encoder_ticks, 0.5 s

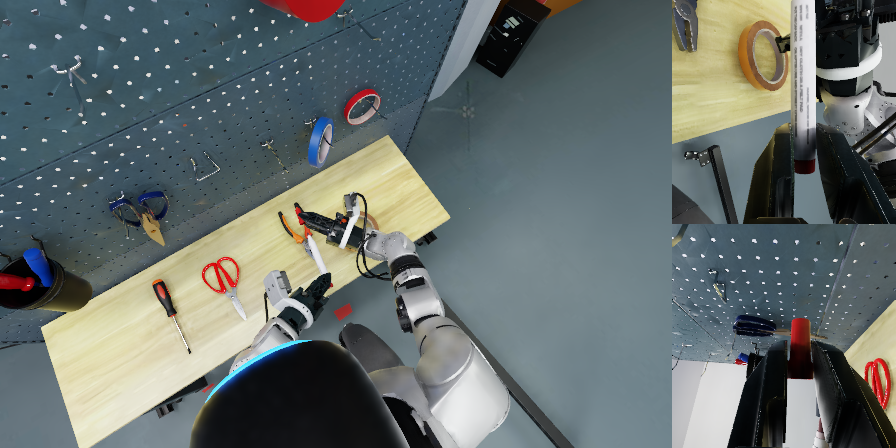R joints -34 -14 -21 45 65 52 46, 348 -98 150, 76 64 7, 6 4 -100, 14. L joints -18 15 -29 -18 -91 37 33, 214 -78 140, 41 -78 -48, -4 -54 84, 14. Camera 115 -42 766, 29 -17 -94, -48 -88 1
1659,1889,1808,2564,2782,2636,2576,14,1840,2220,1722,1839,1009,2464,2427,14

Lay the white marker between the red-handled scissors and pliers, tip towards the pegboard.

1690,1853,1812,2444,2757,2646,2425,0,1829,2240,1721,1809,1020,2466,2522,0
